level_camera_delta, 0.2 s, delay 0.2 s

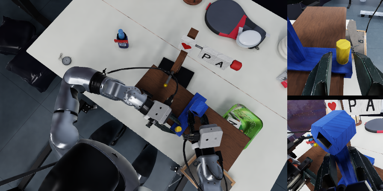R 145 561 85, -12 16 98, 99 0 13, 20. L 99 631 41, 79 31 -53, -56 3 -83, 28. Camera 833, 0 98 22, 100 0 0

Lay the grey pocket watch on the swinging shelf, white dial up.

R500500500500500500480 L500497500500500498501
